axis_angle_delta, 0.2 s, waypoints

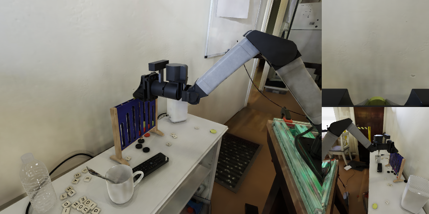R 642 -20 262, 98 -22 -1, -22 -98 0, 29. Camera 318 567 504, 32 -85 -41, -94 -35 0

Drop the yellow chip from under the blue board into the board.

position: 0.0 0.0 0.0; rotation: -0.04 1.00 0.00 0.1; gripper: 2.3
